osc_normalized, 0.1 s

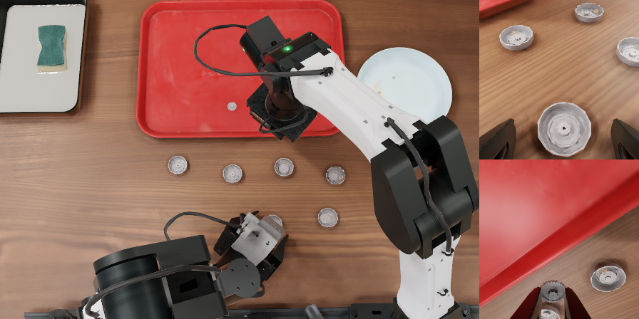R 340 -36 70, 0 8 -100, -65 -75 -5, 16. L 168 -22 14, 68 -57 -47, -65 -76 -1, 65. Camera 17 29 913, 30 0 -95, -2 -100 0

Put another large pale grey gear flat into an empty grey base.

[-0.092, -0.017, -0.001, 0.035, 0.043, 0.004, 0.75, 0.000, 0.000, 0.000, 0.000, 0.000, 0.000, -0.37]
